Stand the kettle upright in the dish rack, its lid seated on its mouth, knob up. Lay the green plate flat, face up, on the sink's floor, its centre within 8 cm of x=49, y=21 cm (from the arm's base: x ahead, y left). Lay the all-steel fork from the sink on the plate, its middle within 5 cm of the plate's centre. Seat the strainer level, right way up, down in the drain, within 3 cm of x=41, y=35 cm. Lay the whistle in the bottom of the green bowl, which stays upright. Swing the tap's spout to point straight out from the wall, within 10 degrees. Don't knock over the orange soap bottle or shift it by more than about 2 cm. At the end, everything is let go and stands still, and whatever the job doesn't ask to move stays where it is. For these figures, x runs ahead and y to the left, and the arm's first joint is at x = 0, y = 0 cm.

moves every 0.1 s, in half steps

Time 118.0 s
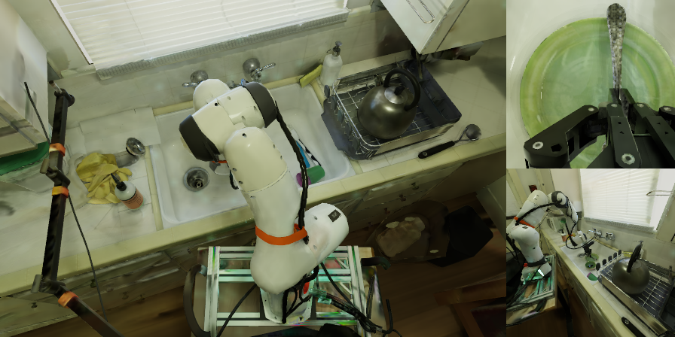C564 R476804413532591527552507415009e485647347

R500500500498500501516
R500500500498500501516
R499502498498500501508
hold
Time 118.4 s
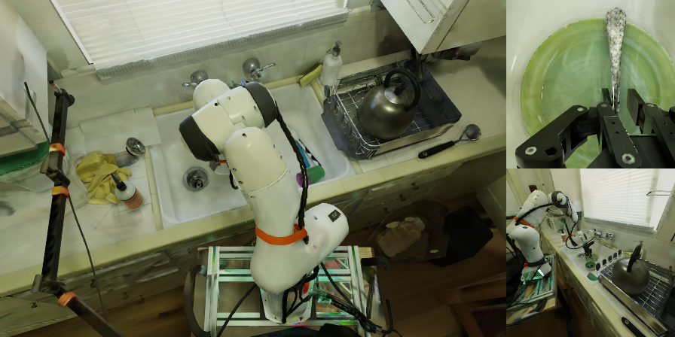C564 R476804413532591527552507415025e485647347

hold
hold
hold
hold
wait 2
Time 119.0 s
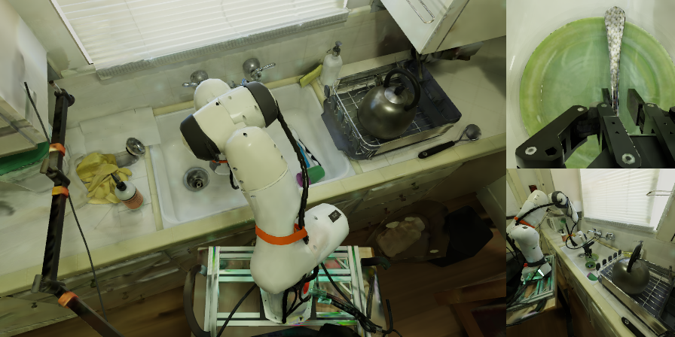C564 R476805413532591527551507415025e485646347

R491466493
R484432487
R480400480496500501500
R483376470494502502500
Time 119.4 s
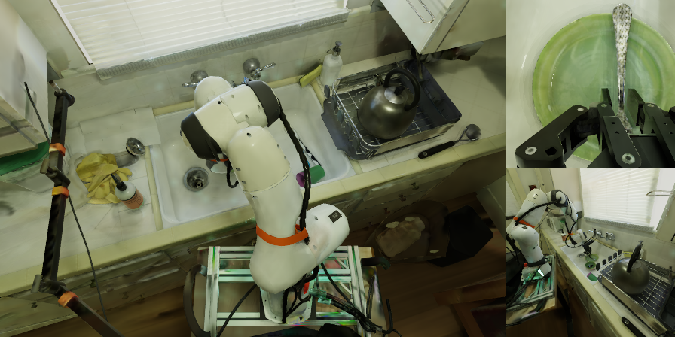C564 R472799413530591527552508415025e487643346

R475404448485506505500
R467444427478508510500
R460482414472508512500
R453500413473506514500
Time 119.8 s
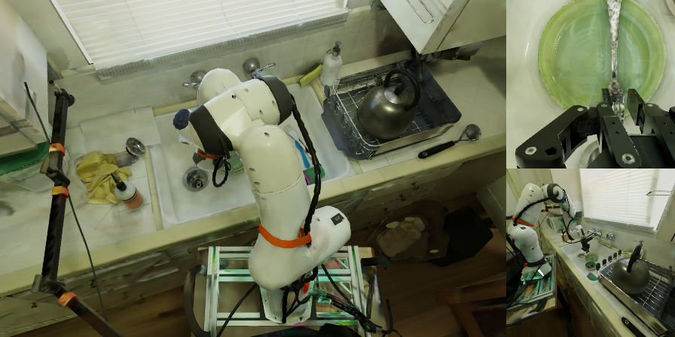C564 R464792406524595518550504413025e492636343

R446504417473506514500
R447500426475506513500
R443484436478506515500
R440470441480504516500
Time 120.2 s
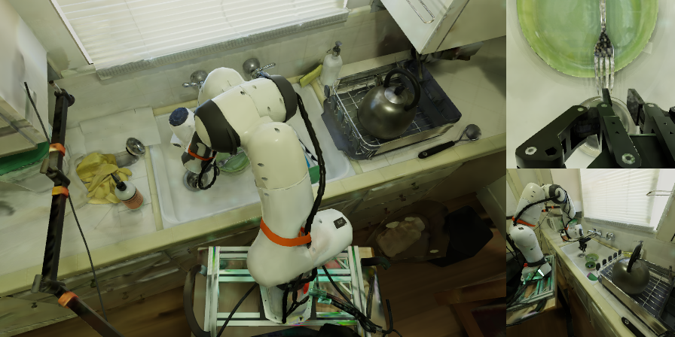C564 R453792397514599506547499412025e495636345

R442460447484502514500
R430436447485502516500
R417414447485502518500
R407398442486502520500
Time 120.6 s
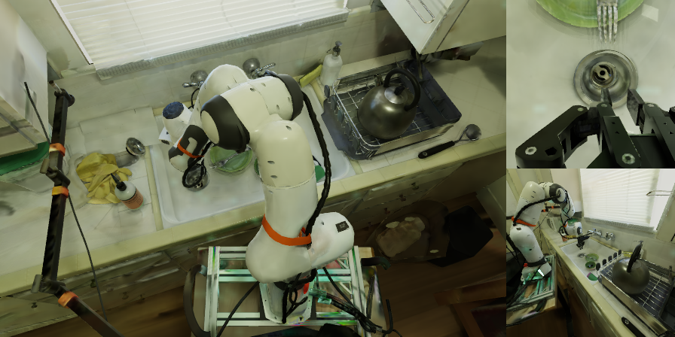C564 R439786391502600499546498411025e499634344

R406392441486500520500
R408392440486500520500
R410396439486500520500
R412402445486500520500
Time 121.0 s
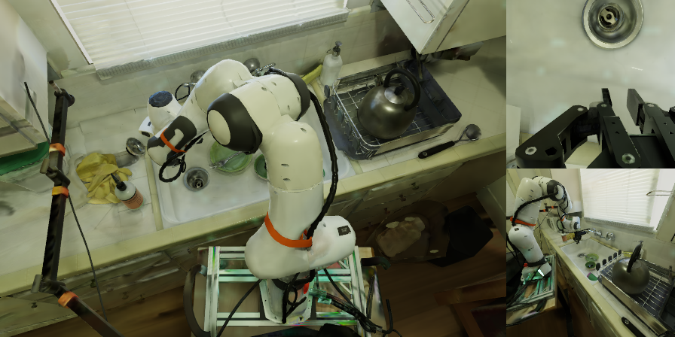C564 R420770385487599493545500411025e502629341

R411406449486500520500
R418422474487502522500
R426436495485504524500
R451460505487504517500
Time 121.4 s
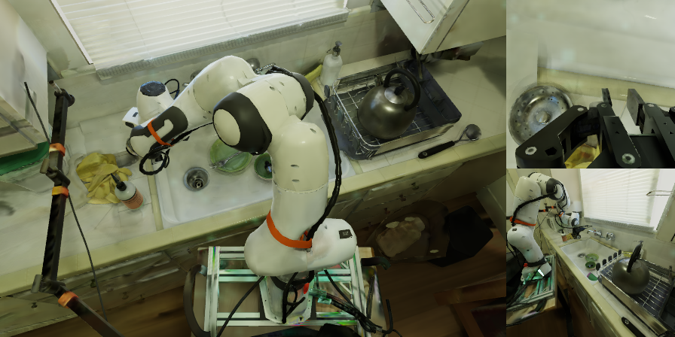C564 R407759382475596489544501410025e504627340

R457478528486506520500
R456494542485508523500
R453500547484508525500
R455506546485508524500
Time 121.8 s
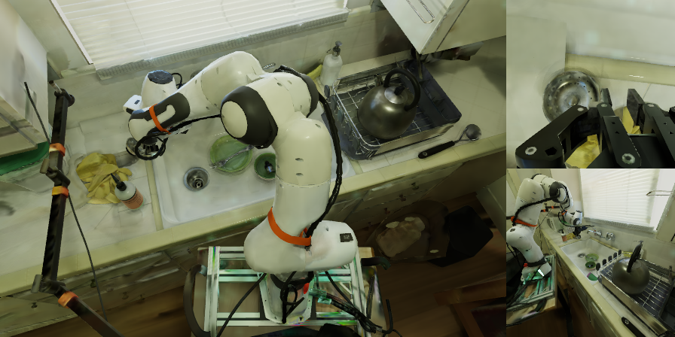C564 R402754390463592486539502408025e507630345

R457508539487508522500
R460508530490506519500
R463508520490504514500
R469506514491502512500
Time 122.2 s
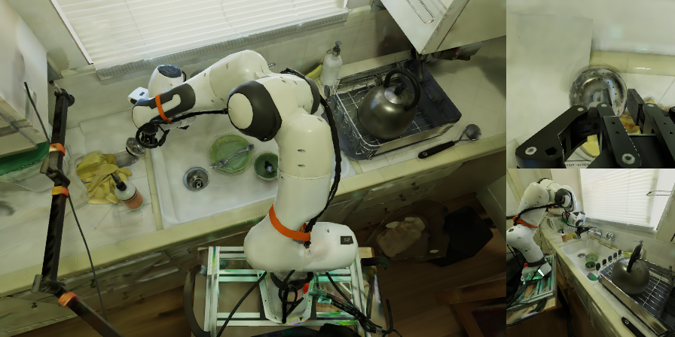C564 R398754397454588484535501406025e510636350

R471506508493502511500
R476506504495500508500
R478506504495500508500
R478506504495500508500
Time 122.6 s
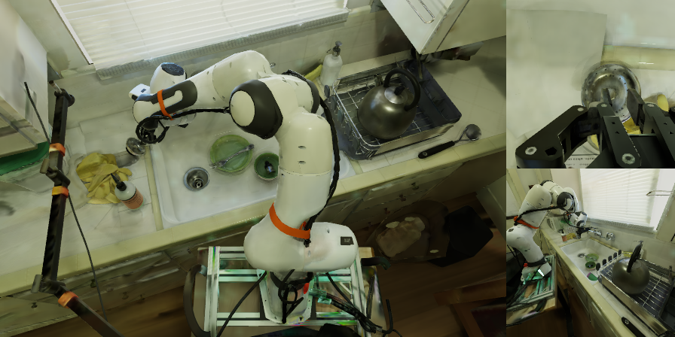C564 R396754400451585484533501406025e511639353

R479506501495500508500
R483506495496500506500
R486506490
R487506488
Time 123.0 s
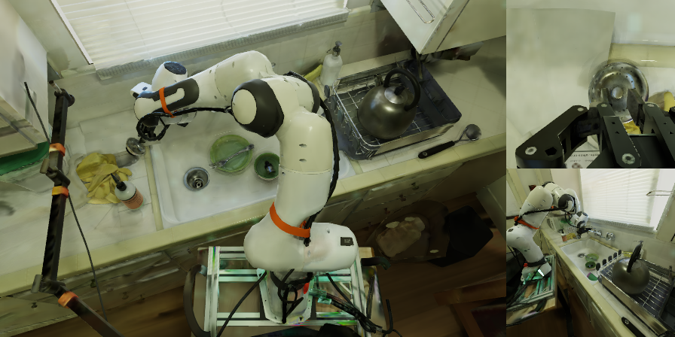C564 R395754402448584483532501405025e511641354

R488506485
R490506484
R491506488
R495506491
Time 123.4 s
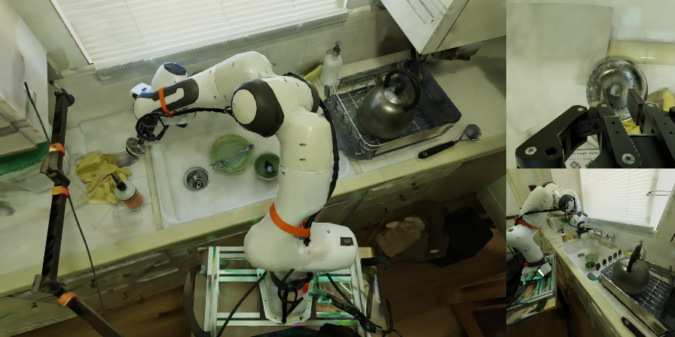C564 R394755400448583482532500405025e511641354

R495504493
R499502496
hold
hold
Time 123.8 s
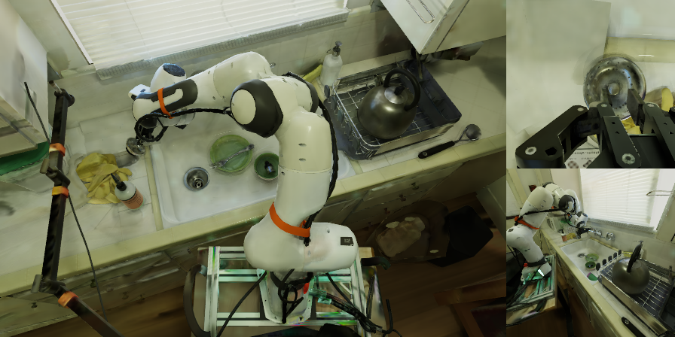C564 R393755399448583481533500406025e511642354

R503502503
R503502503
R503502503
hold
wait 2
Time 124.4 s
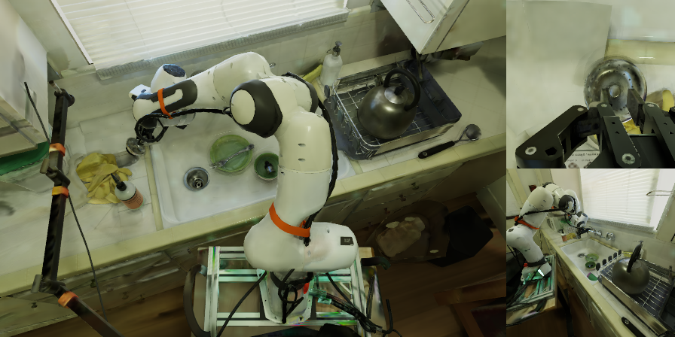C564 R393755400448583482533500406025e510642354

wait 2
R494512496501496496500
R485526488502490493500
R483532487502492493500
R481532488501492496500
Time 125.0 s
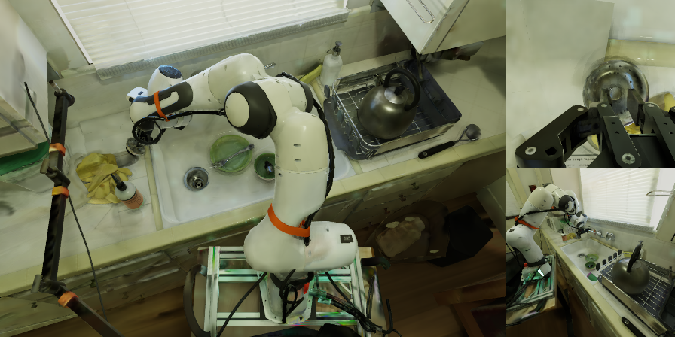C564 R391757398450585482535501406025e507642354

R484530491
R489528498
R491530499
R491530499
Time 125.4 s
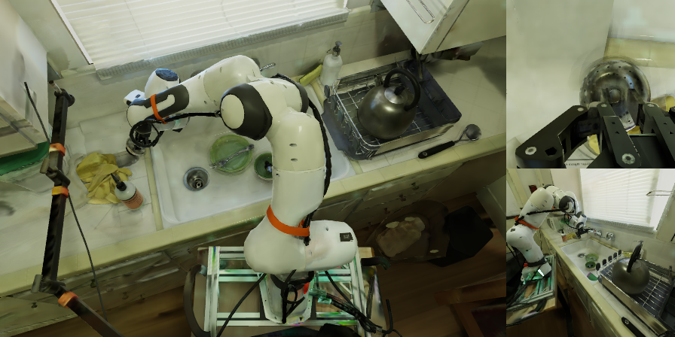C564 R390760397451585481536500407025e505643354

R492526501
R492520503
R494516502
R495512504
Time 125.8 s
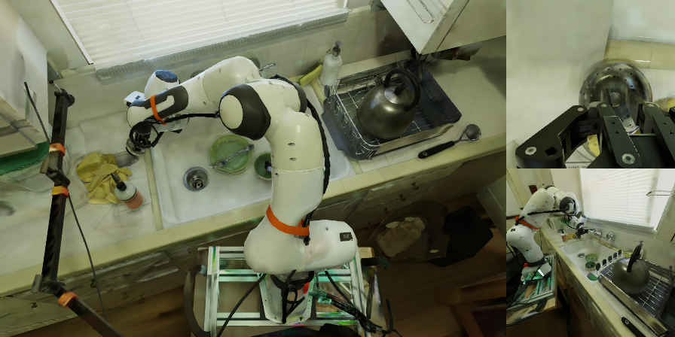C564 R389761397451585481536500407025e504645355

R497512503
R496512501
R496508501498500501475
R497504499498502501475
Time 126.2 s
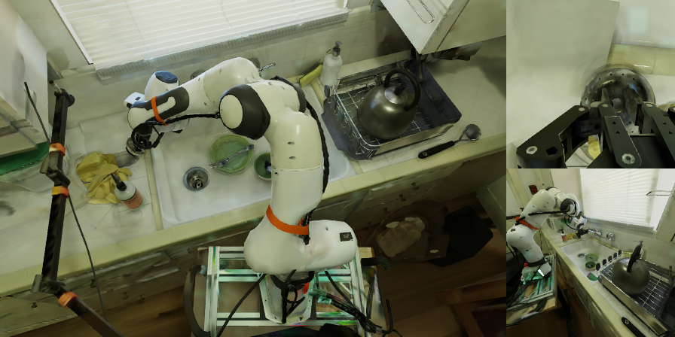C564 R389763398451585481537500407019e504646356

R497498499498502501477
R499494498498502501485
R499494498498502501486
R501494497498502501486
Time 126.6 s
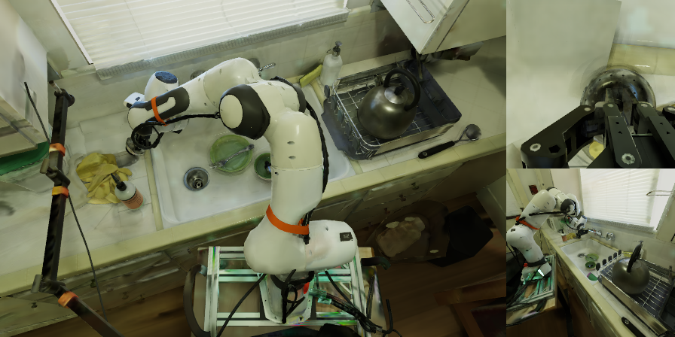C564 R389763398451585481537500407015e504647356

R501496497
R502496499
hold
R504500499
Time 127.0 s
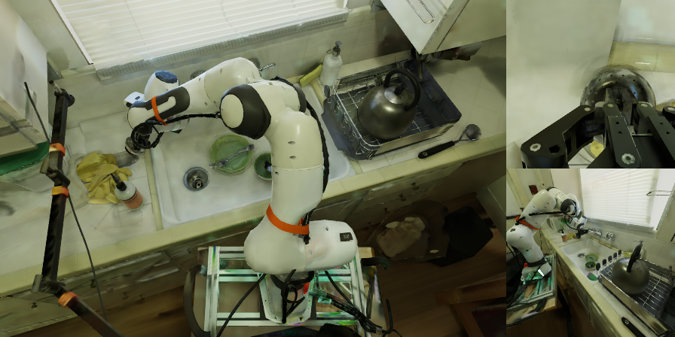C564 R389763398450585481536500407015e505647356

R503500497
R503502497
R514476503
R528448511
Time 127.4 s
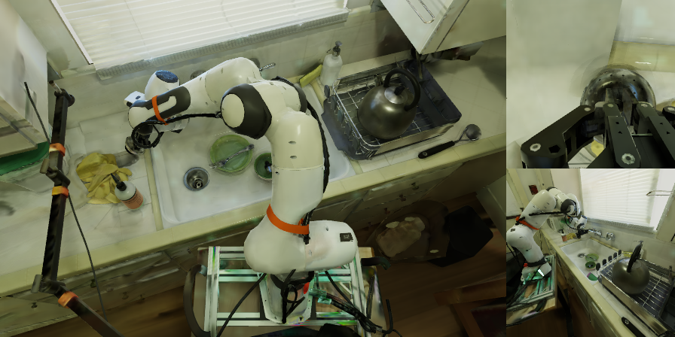C564 R388762398450584481536500407015e505647356

R527450509
R529462504
R524478496500496494490
R519490487500496494490
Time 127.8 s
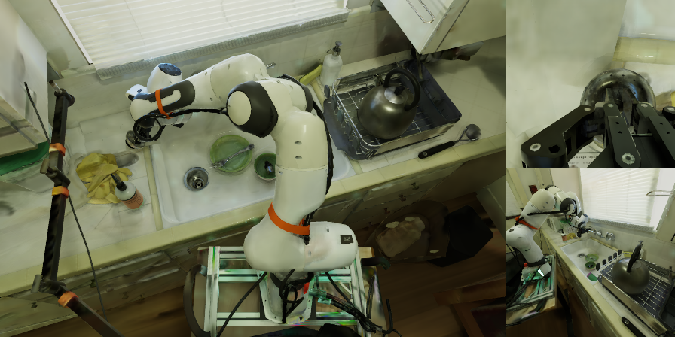C564 R390757401449584481535500406015e508645356

R514494486500496494490
R515494488502496495490
R512492491
R511494496
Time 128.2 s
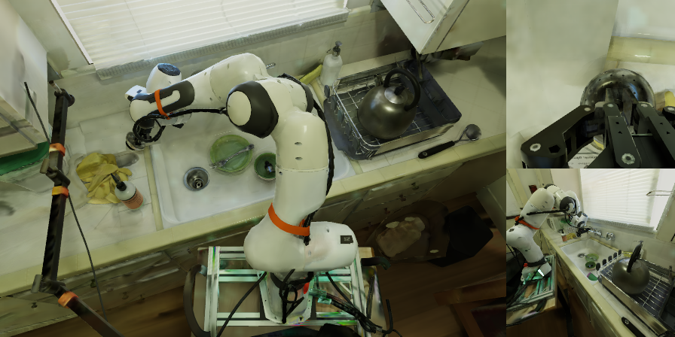C564 R391756399450584480537500407015e508643355

R508498499
R505502502
R501504502
R498504501
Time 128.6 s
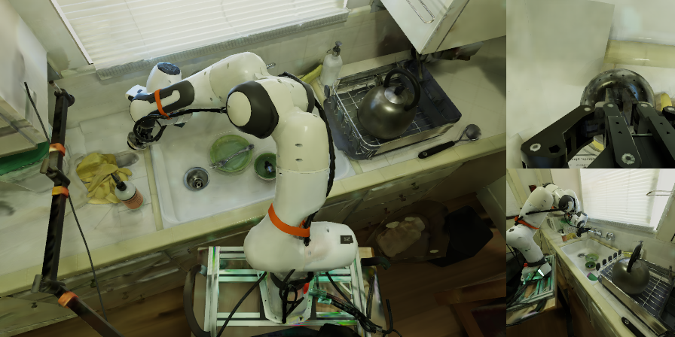C564 R393756399451585481537500407015e508642354

R494502500
R494500500
R494500500
R494500502
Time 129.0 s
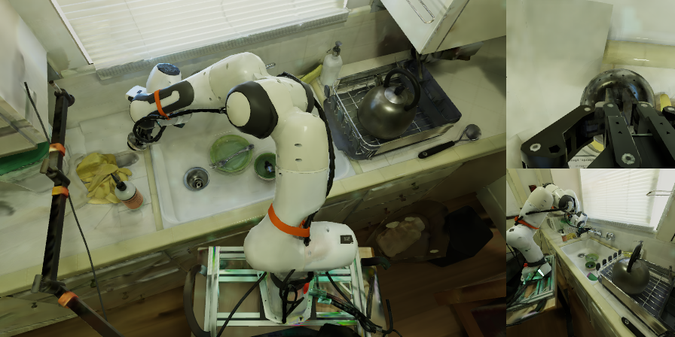C564 R393756399451585480537500407014e508642354

R495498504
R496498506
R496498506
R496488495497514492490
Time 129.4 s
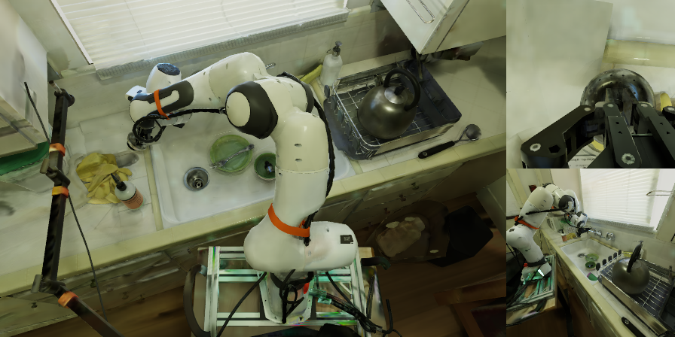C564 R392756399451585480537500407014e508642354

R495480485494526483490
R493470475491536476490
R494464466492542471490
R505462460490544467490
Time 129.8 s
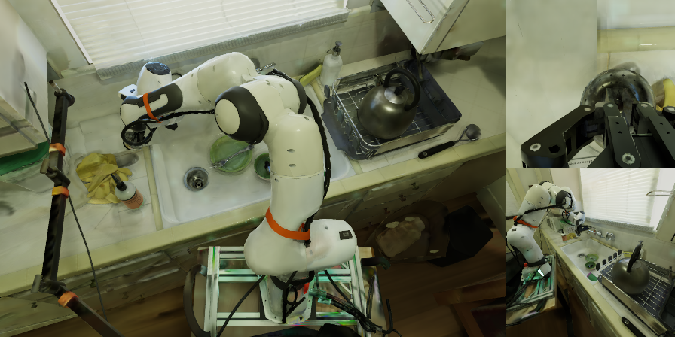C564 R390753397455588484524495403014e503638350

R517468458488546466490
R534480460488548466490
R548490463486548467490
R568506465486548469490
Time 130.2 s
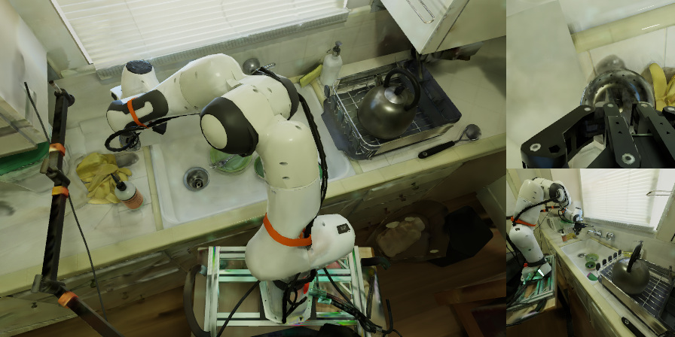C564 R391748392467594488499487401014e497630340

R579516467486548469490
R597528467486548469490
R607536465486548469490
R587532470489536476490
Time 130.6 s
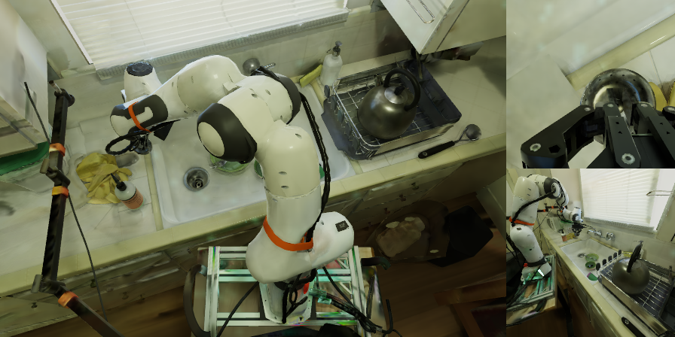C564 R401750390476596489476483404014e497626335

R587536470490534478490
R592540471490534478490
R592540471491532480490
R595548470488534479490
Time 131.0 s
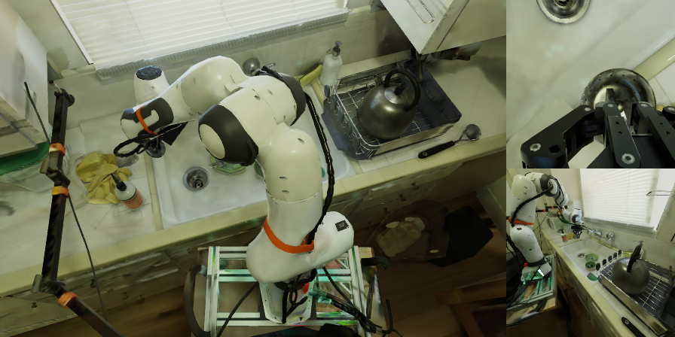C564 R412754389482598489460482410014e499624333

R595554470488536479490
R583552470489534481490
R579562471488534479490
R575570473487538477490
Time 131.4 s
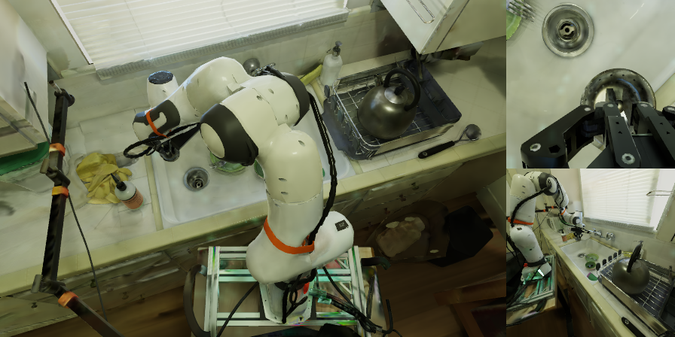C564 R424760388488598487445482418014e499623333

R561564474491532480490
R553578476490532478490
R548594480488534479490
R541594483488530479490
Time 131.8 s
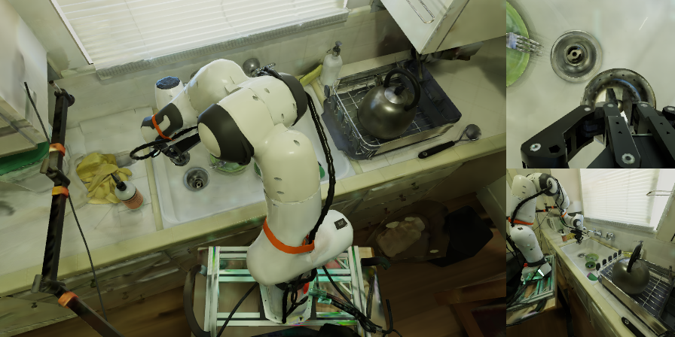C564 R432767387493598484431484429014e498625334

R534606488488530479490
R526614495490530478490
R516612498490530478490
R513620502490530478490
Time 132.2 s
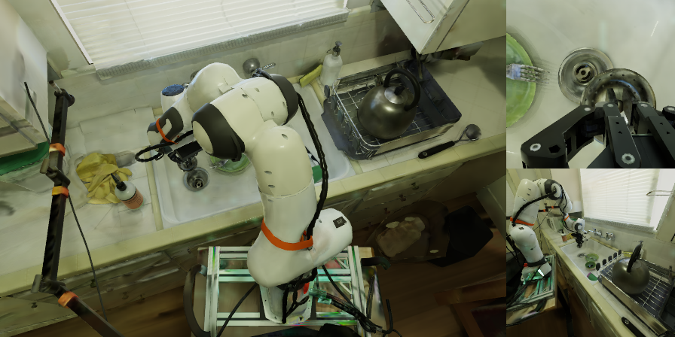C564 R436779387498598480420486441014e494631339

R511626502489530476490
R511624502489530476490
R513626502490528478490
R513620500491524480490
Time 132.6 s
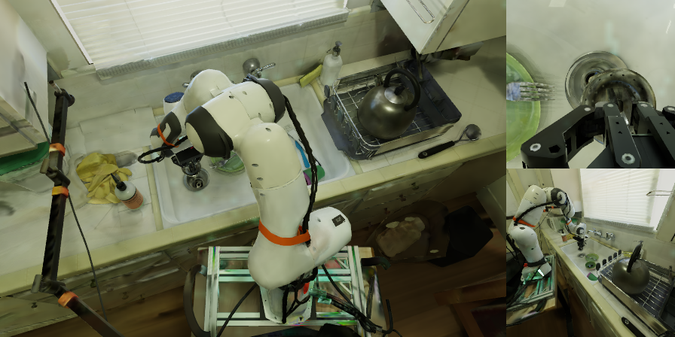C564 R437792389502597476412491454014e489640345

R511610496491520482490
R508592493492516484490
R507580489493510486490
R506572487494508489490
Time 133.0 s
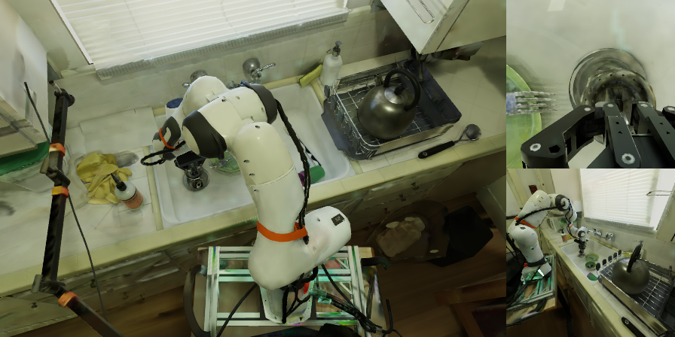C564 R438802390504597475409494460014e486648348

R505566485495504491490
R507560485495504491490
R507558485495504491490
R509554484495504493490
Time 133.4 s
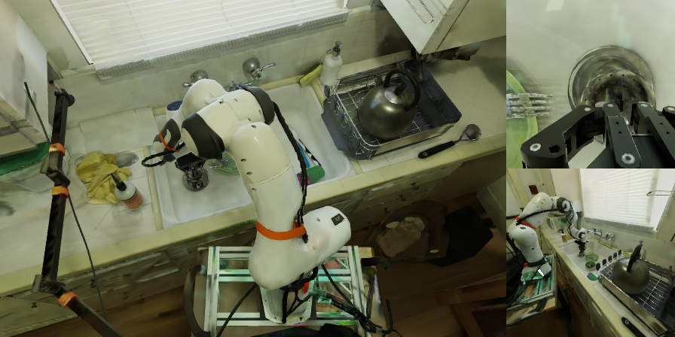C564 R437806390505596474408494460014e484652350

R509554484495504493490
R509554484495502493490
R509550484495502493490
R508546482497502492490
